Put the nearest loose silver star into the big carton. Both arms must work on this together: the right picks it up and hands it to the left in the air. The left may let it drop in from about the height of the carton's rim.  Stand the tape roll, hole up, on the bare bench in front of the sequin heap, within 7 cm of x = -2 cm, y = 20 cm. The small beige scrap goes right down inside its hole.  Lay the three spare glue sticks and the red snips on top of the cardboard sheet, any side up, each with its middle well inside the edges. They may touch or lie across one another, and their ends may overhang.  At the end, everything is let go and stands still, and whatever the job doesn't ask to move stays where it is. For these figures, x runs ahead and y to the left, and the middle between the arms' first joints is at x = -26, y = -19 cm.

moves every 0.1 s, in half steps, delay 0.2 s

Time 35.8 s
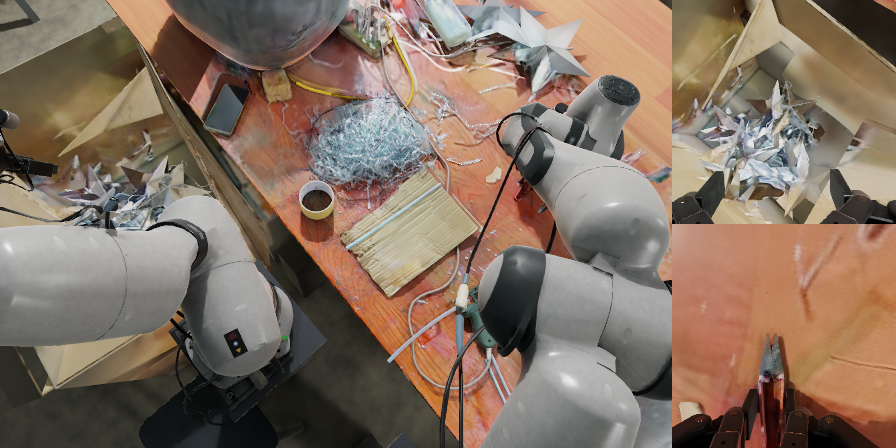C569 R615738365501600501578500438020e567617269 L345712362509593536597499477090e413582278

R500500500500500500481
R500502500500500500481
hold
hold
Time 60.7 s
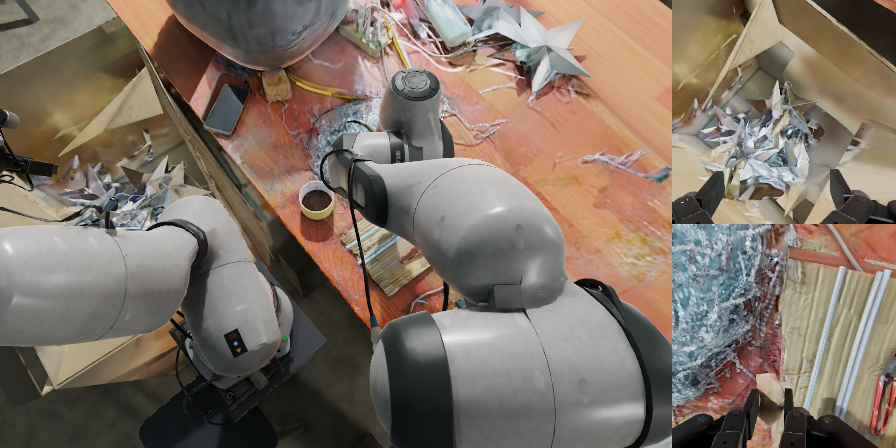C569 R525719352500600501571500429026e535586254 L345712362509593536597499477090e413582278

R434500491
R434498494
R434500500
R436502503
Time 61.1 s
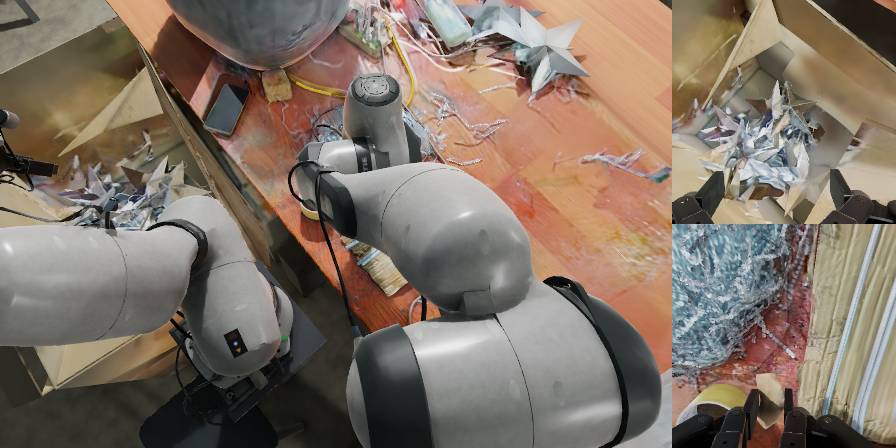C569 R510719350500600501571501429026e530586253 L345712362509593536597499477090e413582278

R463502502
R470500503
R470498506
R459500506
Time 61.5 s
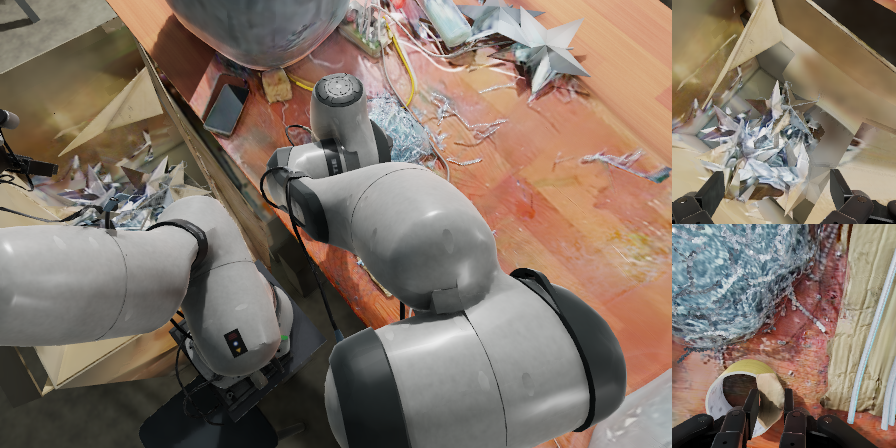C569 R501719350500600501571501429026e526588254 L345712362509593536597499477090e413582278

R470502503
R486506502
R490508504
R486510502
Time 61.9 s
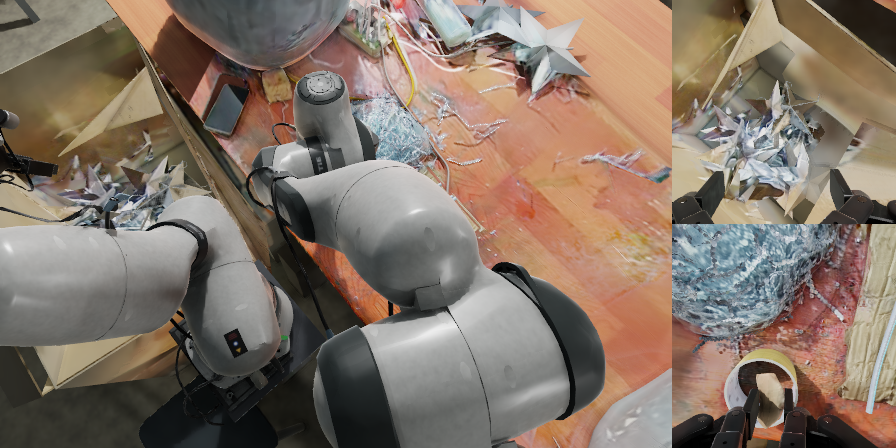C569 R495720351500600501571500429026e524589255 L345712362509593536597499477090e413582278

R487508504
R489508503
R490508504
R487508504
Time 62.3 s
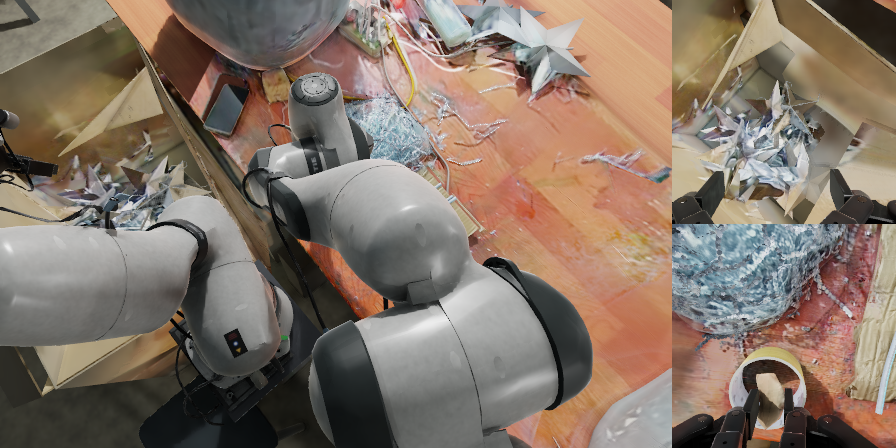C569 R492722352500600501571500429026e523591257 L345712362509593536597499477090e413582278

R491504503
hold
hold
hold
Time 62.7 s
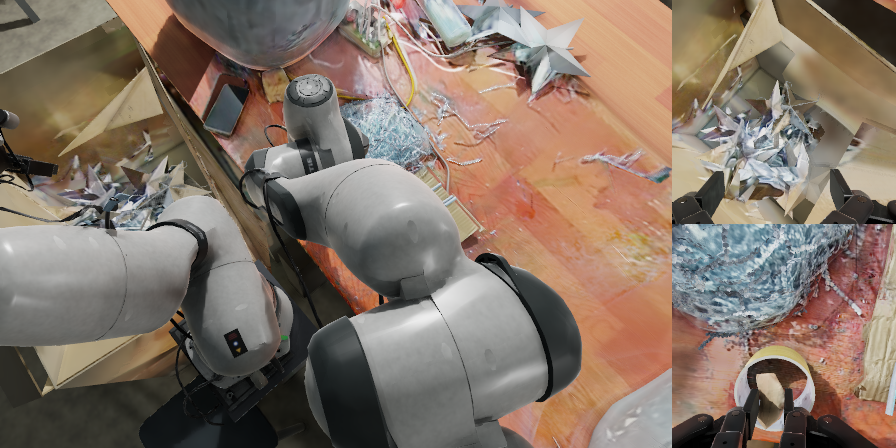C569 R491724352500600501571500429026e523592258 L345712362509593536597499477090e413582278

hold
R499512496
R499526493
R499538496
